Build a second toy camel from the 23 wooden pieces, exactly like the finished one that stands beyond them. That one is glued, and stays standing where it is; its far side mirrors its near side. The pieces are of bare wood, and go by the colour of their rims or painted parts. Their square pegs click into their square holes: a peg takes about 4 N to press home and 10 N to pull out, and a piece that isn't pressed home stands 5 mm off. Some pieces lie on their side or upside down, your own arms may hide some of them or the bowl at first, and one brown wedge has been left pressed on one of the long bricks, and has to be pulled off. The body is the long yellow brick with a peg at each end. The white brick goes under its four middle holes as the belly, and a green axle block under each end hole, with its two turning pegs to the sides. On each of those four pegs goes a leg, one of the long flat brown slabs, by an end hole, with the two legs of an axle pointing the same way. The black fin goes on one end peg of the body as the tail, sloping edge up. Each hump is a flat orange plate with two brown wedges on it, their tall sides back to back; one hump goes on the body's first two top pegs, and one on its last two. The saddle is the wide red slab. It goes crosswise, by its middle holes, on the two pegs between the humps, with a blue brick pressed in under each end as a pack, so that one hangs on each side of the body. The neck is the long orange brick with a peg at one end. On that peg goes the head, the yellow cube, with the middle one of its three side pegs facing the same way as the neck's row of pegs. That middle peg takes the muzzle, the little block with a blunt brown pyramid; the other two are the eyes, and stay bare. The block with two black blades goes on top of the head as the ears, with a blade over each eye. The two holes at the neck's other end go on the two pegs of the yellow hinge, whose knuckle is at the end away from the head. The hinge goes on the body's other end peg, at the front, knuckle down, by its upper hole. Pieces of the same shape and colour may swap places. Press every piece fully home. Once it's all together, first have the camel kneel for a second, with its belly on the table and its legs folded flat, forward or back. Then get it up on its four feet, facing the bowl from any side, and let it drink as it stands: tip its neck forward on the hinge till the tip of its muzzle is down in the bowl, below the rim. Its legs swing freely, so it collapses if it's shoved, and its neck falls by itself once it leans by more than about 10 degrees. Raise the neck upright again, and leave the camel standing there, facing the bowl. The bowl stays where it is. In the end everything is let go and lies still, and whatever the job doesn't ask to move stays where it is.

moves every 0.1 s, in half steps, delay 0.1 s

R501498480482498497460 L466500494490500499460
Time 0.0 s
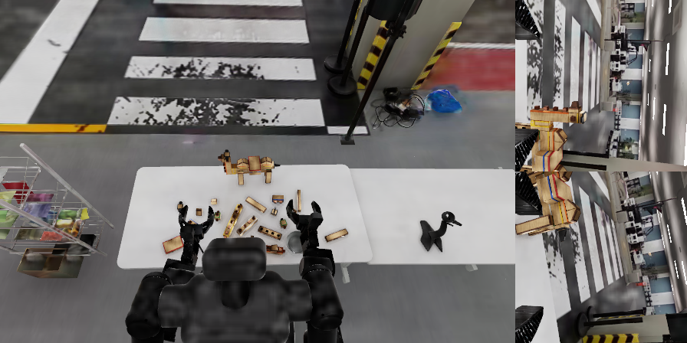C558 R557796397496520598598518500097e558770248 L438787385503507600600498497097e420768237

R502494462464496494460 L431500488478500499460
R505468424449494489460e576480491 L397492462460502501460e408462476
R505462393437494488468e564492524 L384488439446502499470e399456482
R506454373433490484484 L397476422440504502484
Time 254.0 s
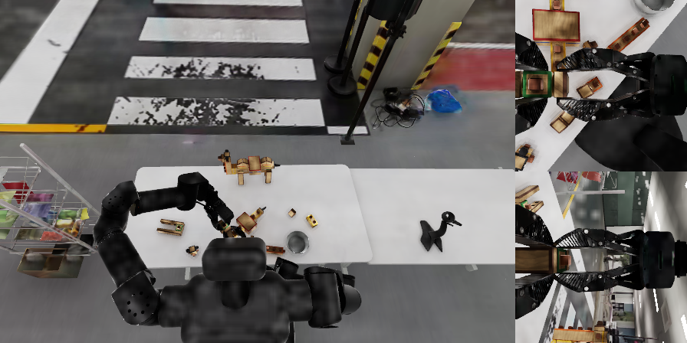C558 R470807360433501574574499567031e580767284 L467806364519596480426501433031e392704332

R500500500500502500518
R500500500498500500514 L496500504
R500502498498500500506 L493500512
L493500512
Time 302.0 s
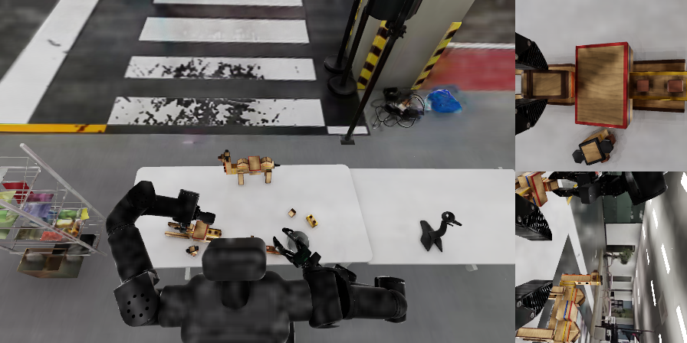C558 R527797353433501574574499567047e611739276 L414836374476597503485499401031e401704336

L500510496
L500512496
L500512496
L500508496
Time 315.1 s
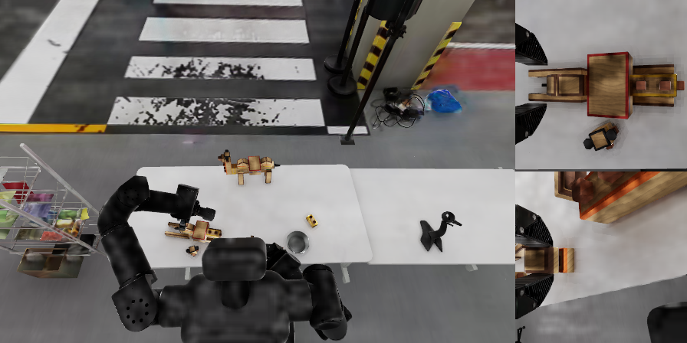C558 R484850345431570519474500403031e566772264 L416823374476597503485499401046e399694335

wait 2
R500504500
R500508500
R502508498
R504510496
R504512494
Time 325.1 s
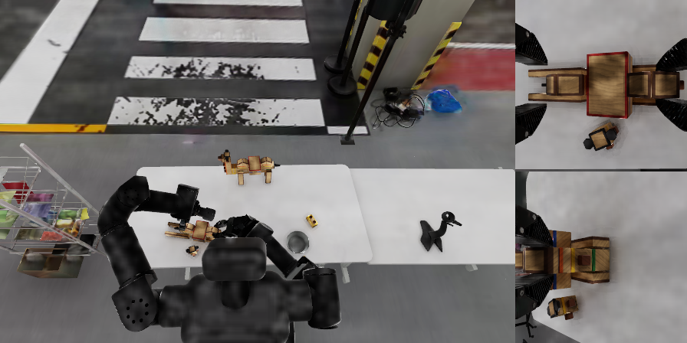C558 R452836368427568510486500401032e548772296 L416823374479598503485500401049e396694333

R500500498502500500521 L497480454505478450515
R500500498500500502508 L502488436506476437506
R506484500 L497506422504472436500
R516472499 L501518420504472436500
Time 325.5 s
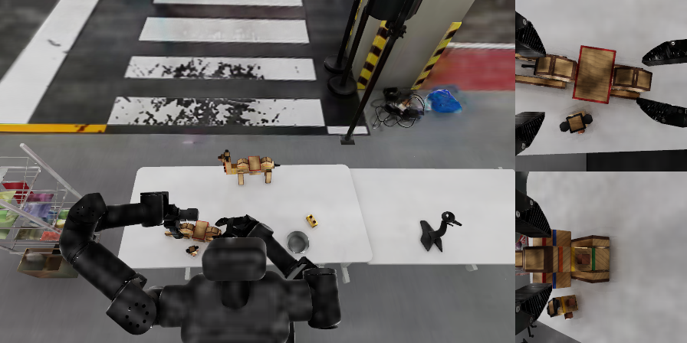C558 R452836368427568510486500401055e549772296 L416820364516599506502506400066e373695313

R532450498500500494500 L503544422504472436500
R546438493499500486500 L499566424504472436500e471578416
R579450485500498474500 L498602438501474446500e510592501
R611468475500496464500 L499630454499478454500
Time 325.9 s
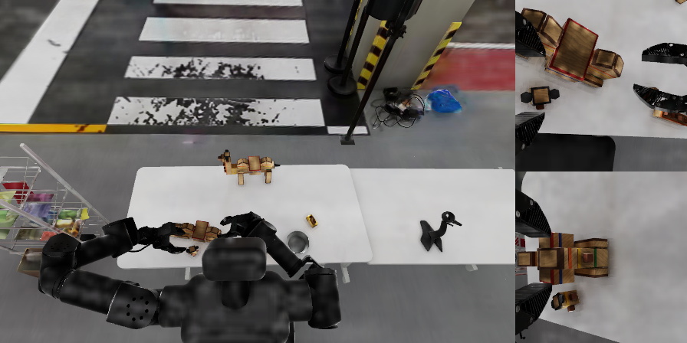C558 R461828366433574509485499401055e555771296 L419828351558580518523505403066e362708293

R626492472498498462500 L506606470499492478500
R622502470498496462500 L502576476
R626516466496496462500 L506530498
R624520468498496462500e555478507 L504508502
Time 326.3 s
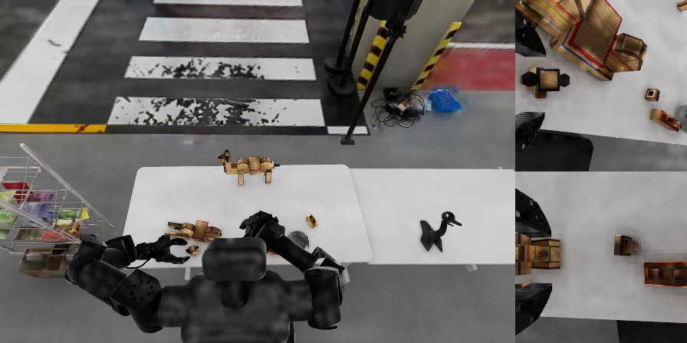C558 R487827359456590506486499401055e568767300 L420845346568570522530500405066e369724300

R624532468497496460500e548478505
R618542462493496460500
R610562469495498458500
R603578475495498456500
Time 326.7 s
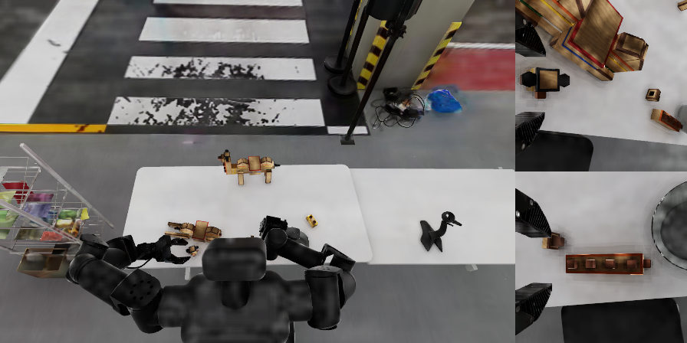C558 R512835353484599502488500401055e577763301 L421846346568570522530500405066e369725301

R557568480494496472500
R518550497497498490500
R498524502
R500508498
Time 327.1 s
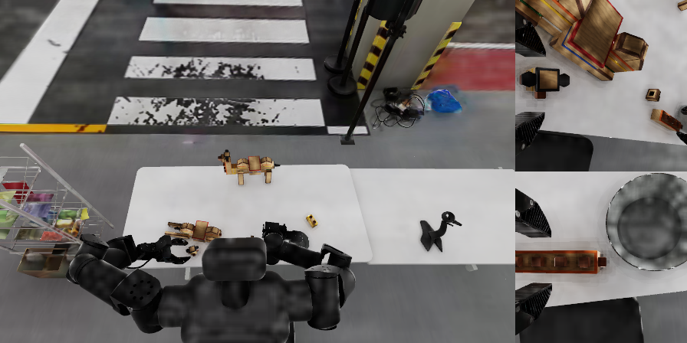C558 R522847351499600500489500401055e576762303 L421846346568570522530500405066e369725301

hold
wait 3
R500518500 L506516504
R500532500 L512528505
R502530494 L512526501
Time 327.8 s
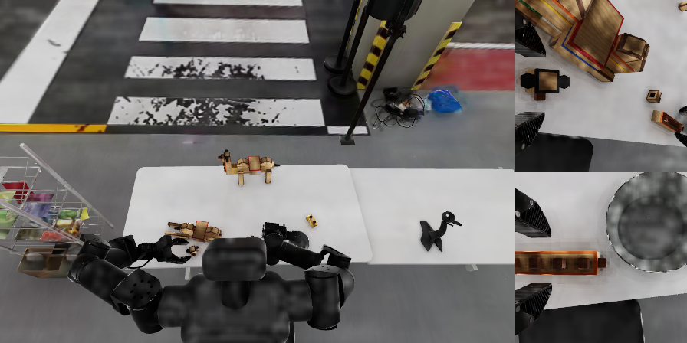C558 R522849351499600500489500401055e575763302 L422847347568570522530501405066e370726302

R502524496 L506522500
R500522498 L506520502
R500520498 L508518501
R500514498 L504512500
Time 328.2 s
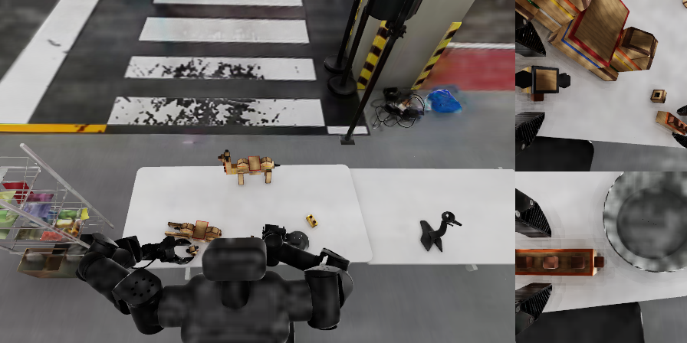C558 R522854351499600500489500401055e574764300 L423852348568570522530501405066e373731304

R500514498 L504510500
R500516498 L504512502
R500514496502500500500 L506512502
R500512498e493508486 L504510502
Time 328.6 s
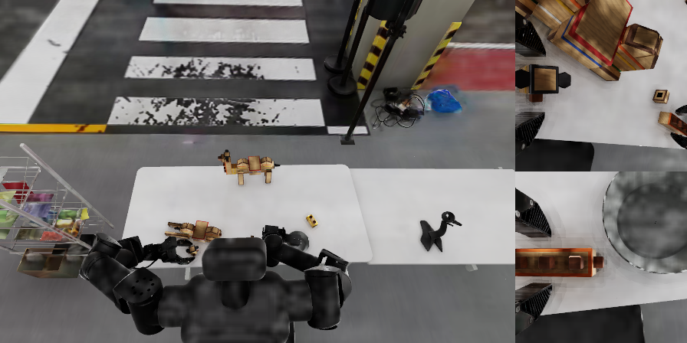C558 R522857351499600500489500401055e573765300 L425854348568570522530501405066e375733304

R500510496 L502510500
R500508494 L502506500
R500504496
R500502498
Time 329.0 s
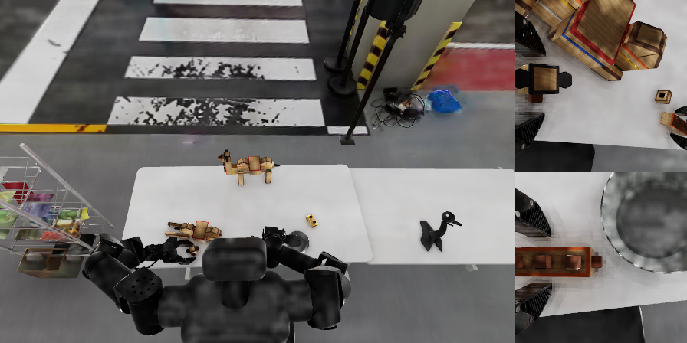C558 R522858351500600501489501401055e572766298 L425856348568570522530501405066e376734305

hold
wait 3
R500500500500500500462 L500500500500498500462
R500500500500500500462 L500500500500498500462
R500500500500500500470 L500500498500500500470
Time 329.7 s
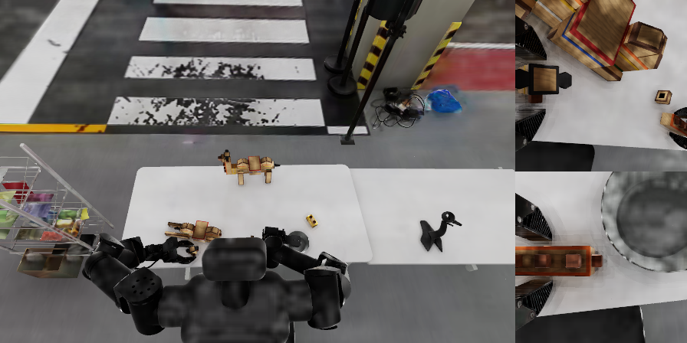C558 R522858350499600501489501401039e572766298 L425856348567570522531501405050e376734305

R500500500500500500486 L498500500500500500486
R500500500500500500486 L498500500500500500486
R500500500500500500486 L500500500500500500486
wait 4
R500484500 L500484500
R500468500 L500470500
R492452506504482498490 L502436504
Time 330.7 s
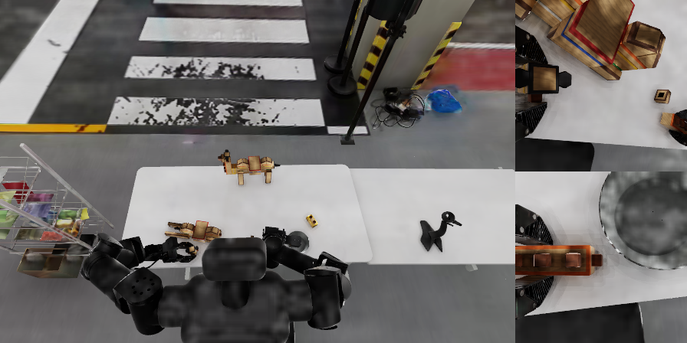C558 R523857350500600500488500401031e573766298 L425854348567571522531500405042e374732304

R489444509510464495490 L504410504
R481450511514446493490 L513382515
R475460512515436491490 L523370521
R469466514517432491490 L538366534494496492490e462436432
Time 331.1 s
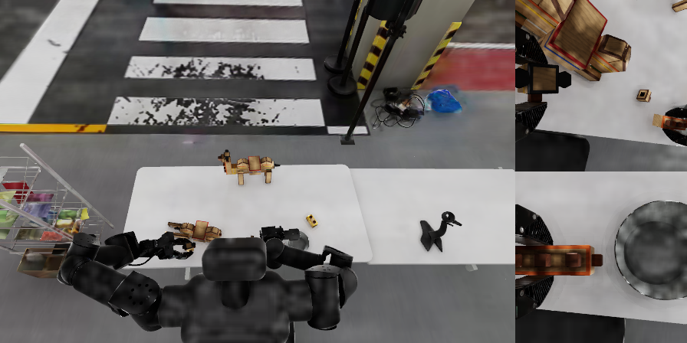C558 R521848352503600508517507402031e579761303 L425836348567572521531500405042e366717298

R469470514517432491490 L545370539485494487490e474458444
R467472514515432489490 L558376554479492483490
R467474516517432489490 L564386562473492482490
R465474518517434491490 L577402569467490480490
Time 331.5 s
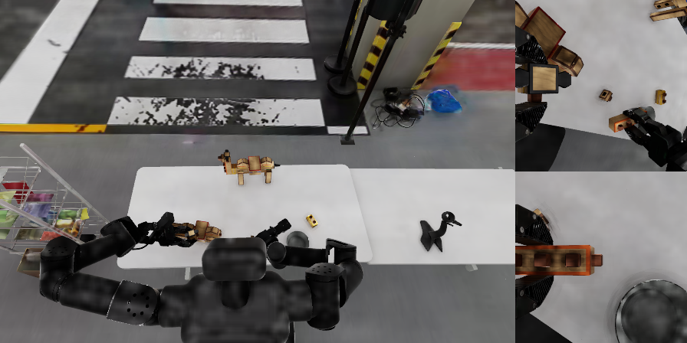C558 R514842354503598521562515423031e584755309 L434813355572568515536482408042e362708292

R467478518517434491490 L581418573461488478490
R465478520517432491490 L587442577454488477490
R467478520517434489490 L589460580452486475490e567516608
R467478520517434489490 L595488578450486475490e583540605
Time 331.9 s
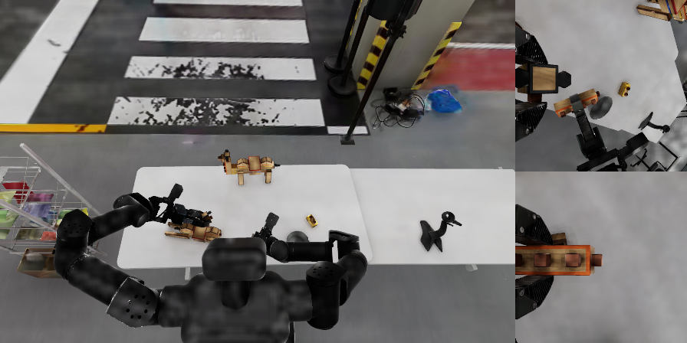C558 R507838357496594533592517463031e586748315 L451797370583556502538448424042e370705309

R467480520517432491490 L599506576448484473490
R471484522517434491490e506470524 L596538564452484477490
R475486522519436489490e502472524 L590564554457484481490
R475486520517436489490 L571588519473492490490
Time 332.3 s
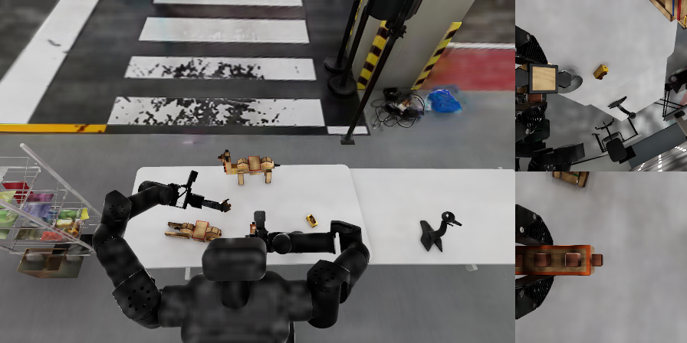C558 R500835360484591539598512514031e587741321 L472799384592538494531418452042e390716328

R475486520517434489490 L554600497492498499490
R483488519515444491490 L531570480
R491492513514456493490 L522538473
R498496506508478495490e500492504 L511512485e491514491
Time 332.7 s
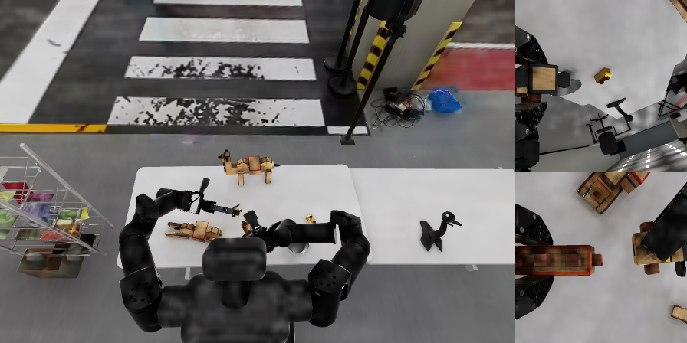C558 R495833363472588539584503554031e586735326 L482814383593536494530414459042e404729332

R500498502502494498490 L508502494e495510492
L504496502
hold
hold
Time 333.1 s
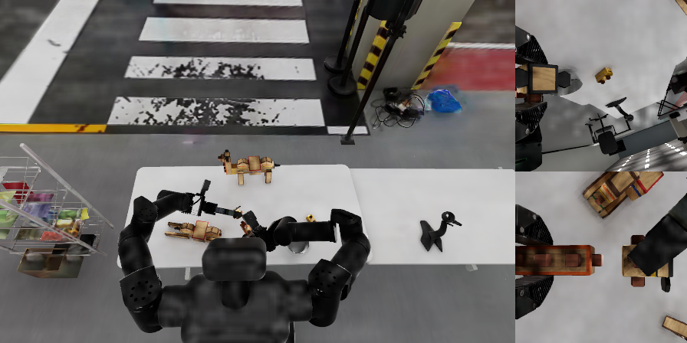C558 R495833363471587539580500560031e587734327 L483814382593535494530414459042e403730331

hold
L502506494
L505508490
L507508488
L509506489
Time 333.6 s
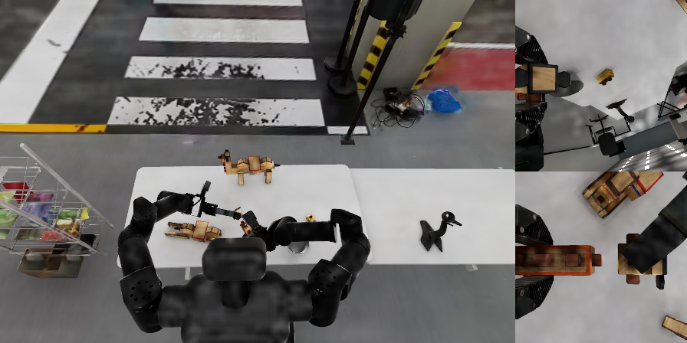C558 R495833363471587539580500560031e587734327 L484816381593536494530414460042e403731331

L509506489500502498490
L507504490
L506504494
L504502496
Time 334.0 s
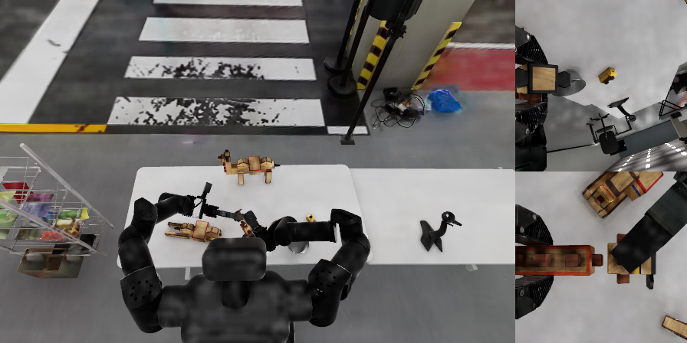C558 R495833363471587539580500560031e587734327 L485817379593535493529413459042e403731330

L504500498
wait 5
L502500498
L504502496502500498490
L504502496
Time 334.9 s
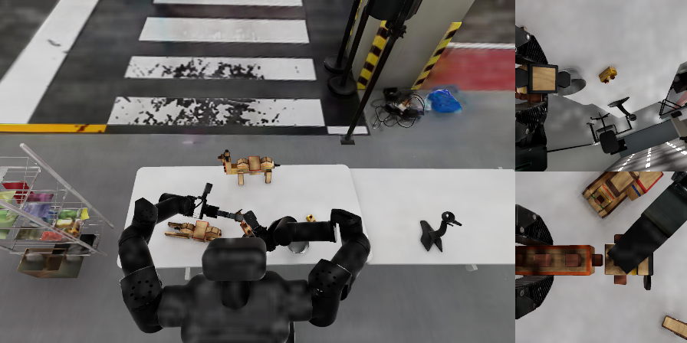C558 R495833363471587539580500560031e587734327 L486817379594535493529413459042e403732330

L500504496
L500502498
hold
L500502498
L502502498
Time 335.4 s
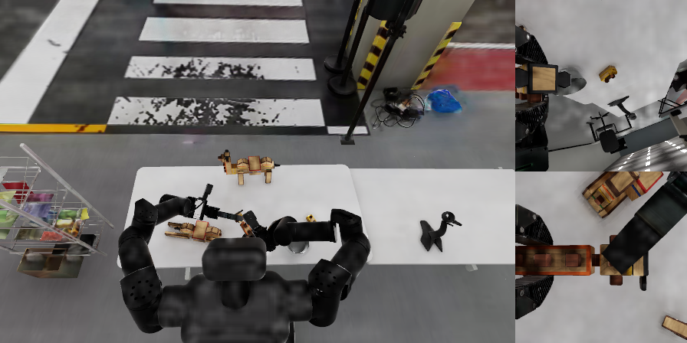C558 R495833363471587539580500560031e587734327 L486817378594534493528414459042e403732330

L502502496
L502502496
hold
hold
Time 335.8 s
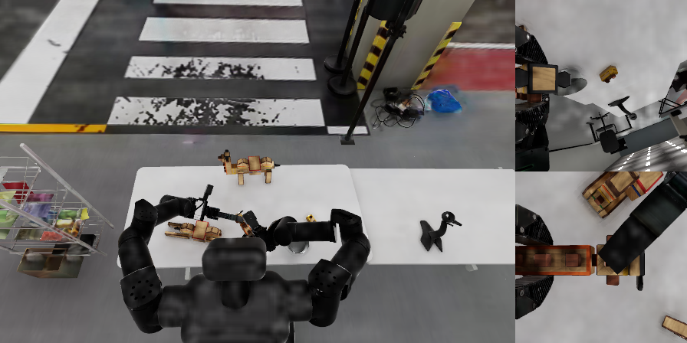C558 R495833363471587539580500560031e587734327 L487818377594534493528414458042e403732330

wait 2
L502502498
L506506494498502498490
L507508492
L509508489
L509508487
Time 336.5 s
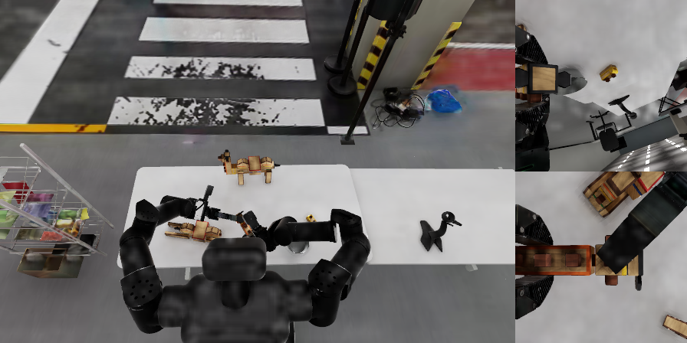C558 R495833363471587539580500560031e587734327 L487819377594533493528413459042e404733330

R498498502 L509508485
R496496502 L509508483496502498490
R494496504 L511510481
R494494504 L513512479
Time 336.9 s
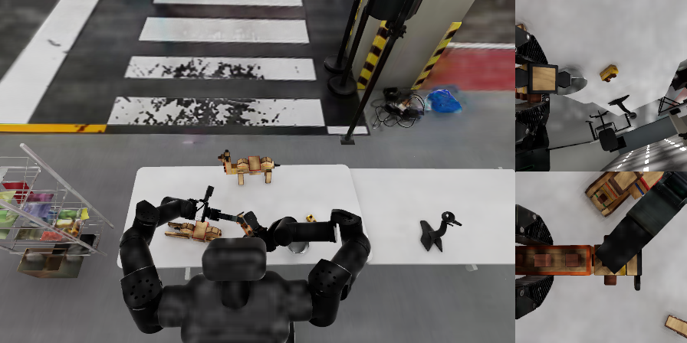C558 R496834363471588539580500560031e587734326 L488819376594533493527413459042e404734329

R494494506 L515512479
R492492506 L513508481
R491490509 L511508481
R491490509 L503500490
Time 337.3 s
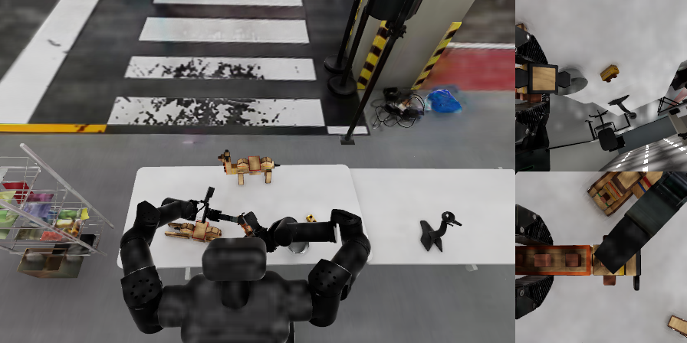C558 R497834362472588538580500560031e587734326 L488820376594533493527413459042e404735329

R491490509 L498494498500502502490
R491490509 L496492502
R492492506 L496492502
R496496502 L498496498
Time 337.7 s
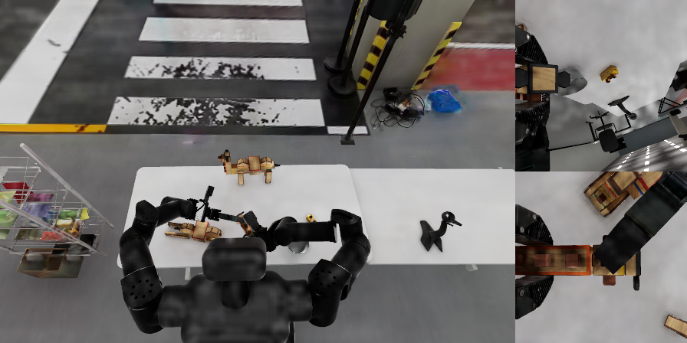C558 R496833363471587539580500559031e587734327 L488819376594534493528413459042e403733330

hold
L500500496
L502502496
L502502496
